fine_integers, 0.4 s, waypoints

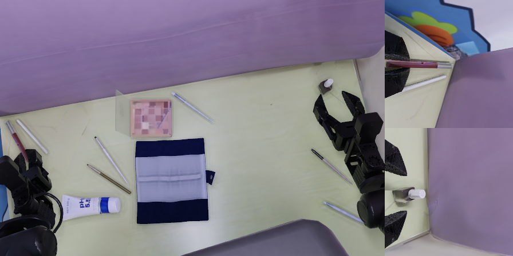R 376 -404 53, 88 -9 -47, -10 -100 0, 58. L 421 433 17, 70 25 -67, 34 -94 0, 12. Camera 177 30 1127, 18 -5 -98, -24 -97 0
37621,-40351,5292,26470,-1296,15921,5769,42089,43287,1688,-27093,-4767,-11992,1199

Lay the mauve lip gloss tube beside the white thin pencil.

37559,-40210,5213,26484,-1319,15926,5834,42147,43181,1191,-27077,-4786,-11979,2456
